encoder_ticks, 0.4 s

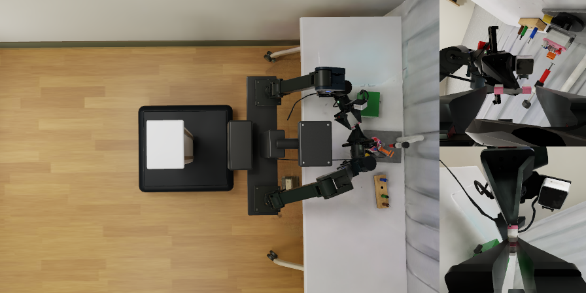R joints 23 131 64 52 -68 106, 373 88 188, -3 99 -12, 48 12 87, 8. L joints -1 119 30 80 61 -22, 366 98 187, 49 -87 -7, 75 46 -47, 74. Camera -266 -50 1983, 2 2 -100, 100 1 2
2306,3542,2781,2637,1276,3253,8,2039,3407,2394,2962,2742,1803,74

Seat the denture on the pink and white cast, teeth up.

2306,3542,2781,2637,1276,3253,0,2129,3342,2333,2913,2784,1873,74
